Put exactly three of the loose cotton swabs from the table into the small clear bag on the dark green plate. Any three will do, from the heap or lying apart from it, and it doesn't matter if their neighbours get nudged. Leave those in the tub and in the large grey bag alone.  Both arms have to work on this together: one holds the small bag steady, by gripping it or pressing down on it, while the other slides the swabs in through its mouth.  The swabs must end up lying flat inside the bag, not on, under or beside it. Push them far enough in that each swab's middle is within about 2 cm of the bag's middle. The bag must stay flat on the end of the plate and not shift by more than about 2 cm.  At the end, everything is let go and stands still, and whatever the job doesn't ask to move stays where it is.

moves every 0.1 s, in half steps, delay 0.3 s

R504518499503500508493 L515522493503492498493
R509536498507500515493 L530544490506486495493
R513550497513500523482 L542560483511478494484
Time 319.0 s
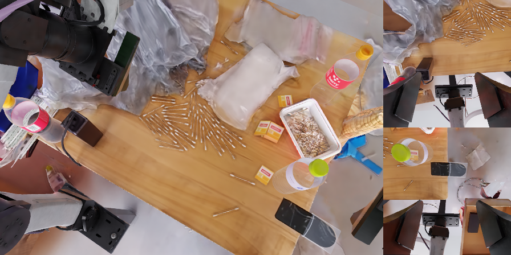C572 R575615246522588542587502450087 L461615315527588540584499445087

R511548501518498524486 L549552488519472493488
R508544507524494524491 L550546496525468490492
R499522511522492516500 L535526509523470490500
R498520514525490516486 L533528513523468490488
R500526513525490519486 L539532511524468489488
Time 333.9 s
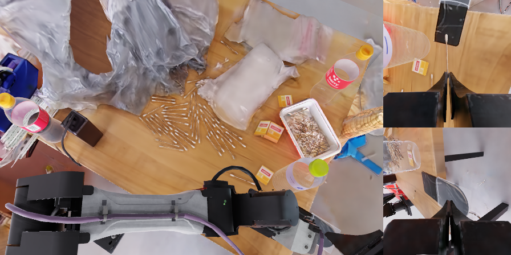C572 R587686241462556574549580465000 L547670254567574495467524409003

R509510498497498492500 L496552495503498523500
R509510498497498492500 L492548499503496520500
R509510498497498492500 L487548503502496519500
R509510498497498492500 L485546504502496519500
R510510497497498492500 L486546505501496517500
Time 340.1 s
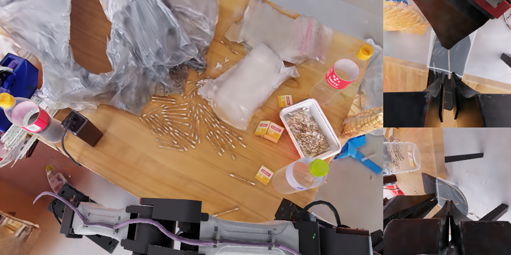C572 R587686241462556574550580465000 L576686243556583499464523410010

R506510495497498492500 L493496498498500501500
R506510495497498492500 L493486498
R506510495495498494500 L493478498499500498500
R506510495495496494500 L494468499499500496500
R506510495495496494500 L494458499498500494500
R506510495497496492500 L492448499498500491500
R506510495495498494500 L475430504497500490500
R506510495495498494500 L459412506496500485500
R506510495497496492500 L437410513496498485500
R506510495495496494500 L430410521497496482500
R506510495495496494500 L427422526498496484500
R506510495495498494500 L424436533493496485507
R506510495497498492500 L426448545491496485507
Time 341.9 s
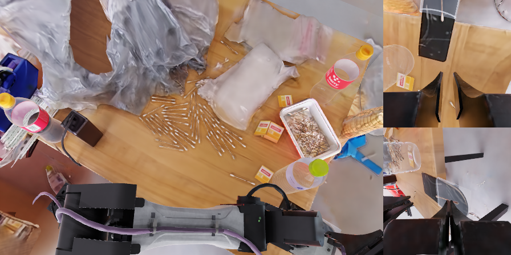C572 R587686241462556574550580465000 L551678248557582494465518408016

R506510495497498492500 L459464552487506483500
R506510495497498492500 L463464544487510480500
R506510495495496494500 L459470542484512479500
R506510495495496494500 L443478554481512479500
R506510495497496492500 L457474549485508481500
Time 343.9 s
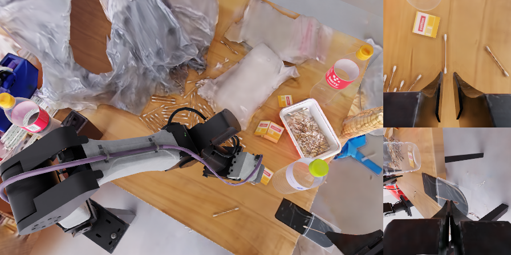C572 R587686241463556574550580465000 L528683276568567470462498408016

R506510495495496494500 L484498499
R506510495495496494500 L484498499
R506510495495498494500 L483498498
R506510495495498494500 L487496500
R506510495495498494500 L494490499
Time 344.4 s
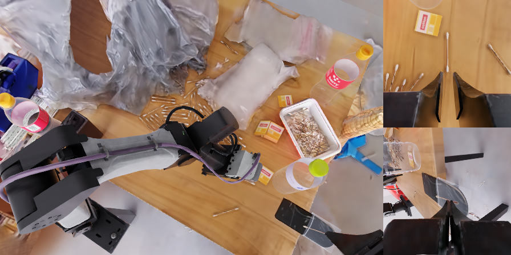C572 R587686241463556574550580465000 L527683277568567470461499408016

R506510495495496494500 L500484503
R506510495495498494500 L501486502
R506510495497498492500 L500492500
R506510495495498494500
R506510495495496494500
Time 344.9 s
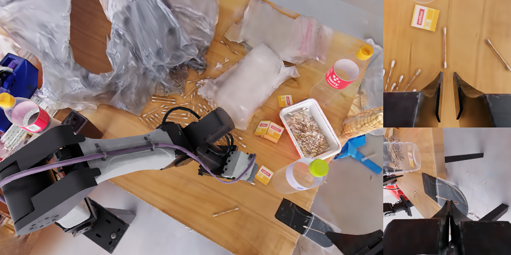C572 R587686241463556574550580465000 L525683277568567470461499408016

R506510495495496494500
R506510495495498494500 L508508497
R506510495497498492500 L514514495500498503500
R506510495495498494500 L515516496
R506510495495498494500 L516522498
R506510495495496494500 L518528497498496504500
R506510495495498494500 L518532497498496504500
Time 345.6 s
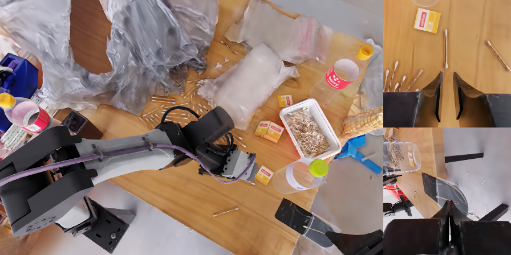C572 R587686241463556574550580465000 L526682277569566470461500408016

R506510495495498494500 L513534497499494506500
R506510495495498494500 L510534500499494506500
R506510495495498494500 L507534499498494507500
R506510495495498494500 L502538499499496508500
R506510495495498494500 L499536498499496508500
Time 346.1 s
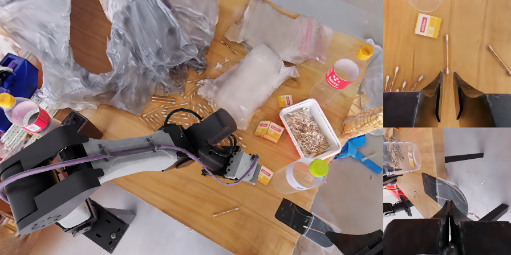C572 R587686241463556574550580465000 L528683277571564470461501408016

R506510495495496494500 L499532498499496508500
R506510495495498494500 L499530498499496508500
R506510495495498494500 L499530498499496508500
R506510495495498494500 L499530498499496508500
R506510495497496492500 L499530498497496510500
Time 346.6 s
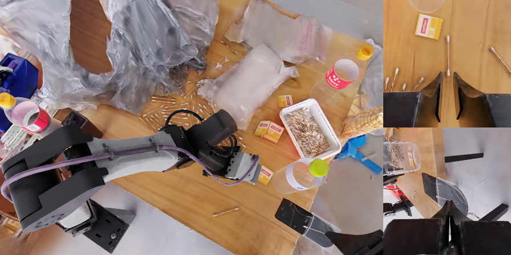C572 R587686241463556574549580465000 L529684277571564471461501408016

R506510495497498492500 L498526497499496508500
R506510495495498494500 L500514500499496506500
R506510495495496494500 L501504502
R506510495495496494500 L498504501
R506510495495498494500 L498504501
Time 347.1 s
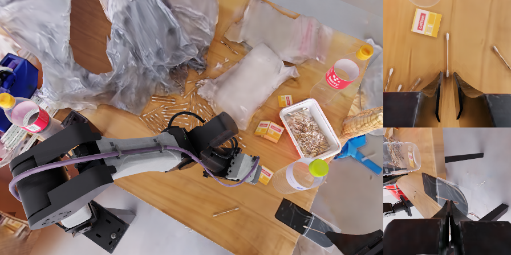C572 R587686241463556574549580465000 L529687277569566471462499408016

R506510495495498494500 L498504501
R506510495495496494500 L498504501
R506510495497496492500 L498504501
R506510495495498494500 L498504501
R508508494497498492500 L498504501
R506510495497498492500 L498504501501500502495
R506510495497496492500 L498504501501500502495
R506510495495496494500 L498504501501500502494
R506510495495496494500 L498504501501500502495
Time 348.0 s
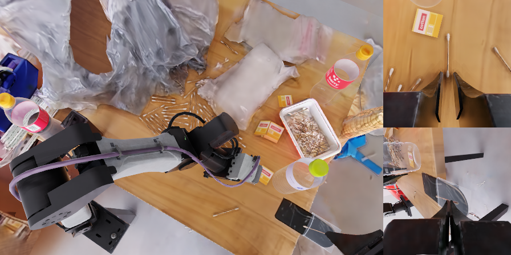C572 R587686241463556574549580465000 L529687277570566472463499407016

R506510495497496492500 L498504501501500502495
R506510495497496492500 L498504501501500502495
R506510495495496494500 L497504502501500502495
R506510495495496494500 L497504502
R506510495497496492500 L498504504
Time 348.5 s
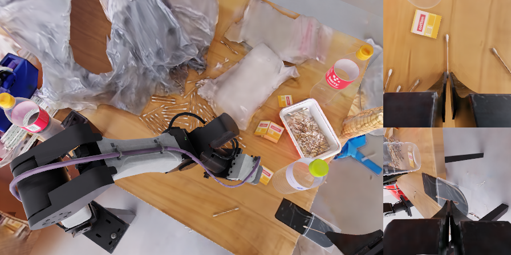C572 R587686241463556574549580465000 L529687276570566471462499407004

R506510495497498492500 L498504504
R506510495495496494500 L496482505504500495507
R506510495495496494500 L498462507505500491500
R506510495495496494500 L498438504511500484500
R508510494495498494500 L500414503514500479500
R506510495495498494500 L512408476519500483500
R506510495495496494500 L526414449523500490500
R506510495495496494500 L523436439519498498500
R506510495495498494500 L523454442518492507500
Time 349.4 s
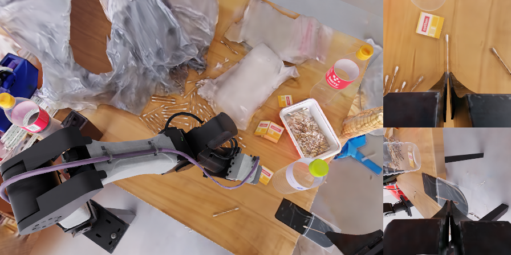C572 R587686241463556574549580465000 L529683277572565475464504407003

R506510495495498494500 L529456455519486508500
R506510495497498492500 L535452463518484507500
R506510495495496494500 L531456466515486506500
R506510495495496494500 L519470483509486505500
R506510495495496494500 L513482487508488507500
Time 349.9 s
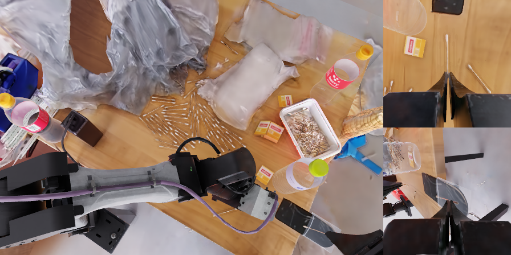C572 R587686241463556574549580465000 L534678263568571482461515409003

R508510494495498494500 L509484488506490505500
R508510494497498492500 L513480487505492504500
R506510495495496494500 L516474488504492499500
R506510495495496494500 L517474489504494499500
R506510495495496494500 L516474488503494500500
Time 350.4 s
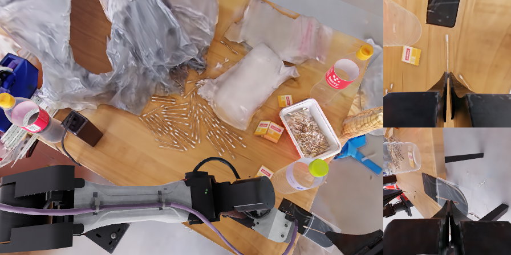C572 R587686241463556574549580465000 L537677257564576490463519409003

R506510495495498494500 L515474486
R506510495495496494500 L514474489502494499500
R506510495495496494500 L511476494
R506510495497498492500 L509476498
R508510494497498492500 L508474501
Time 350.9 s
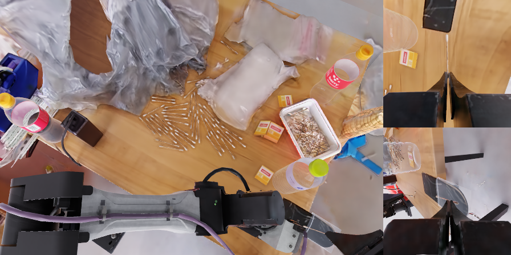C572 R587686241463556574549580465000 L539676254562578494465521409003

R506510495495498494500 L508474501
R506510495495496494500 L510472500498500494500
R506510495495496494500 L512472499498500494500
R506510495495496494500 L510474500498500494500
R506510495497496492500 L506480498
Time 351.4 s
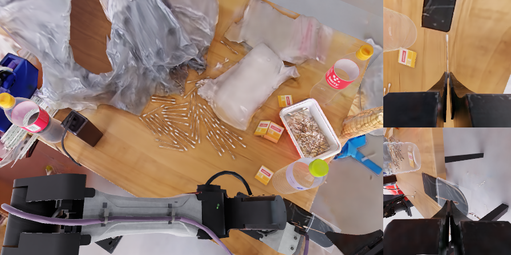C572 R587686241463556574549580465000 L539677253561579496466522409003

R506510495495496494500 L502486499
R506510495495498494500 L500488500
R506510495495496494500 L500488500
R506510495495498494500 L503486500
R508510494495498494500 L503488500
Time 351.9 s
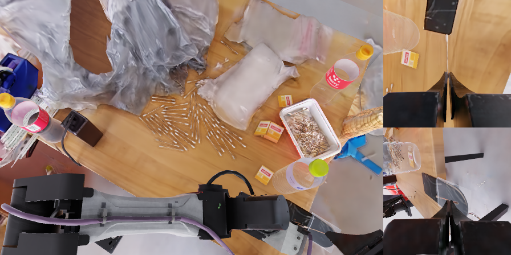C572 R587686241463556574549580465000 L540675253562578496466522408003

R508510494495498494500 L503490500
R506510495495496494500 L502494499
R506510495495496494500
R506510495495496494500
R506510495495498494500
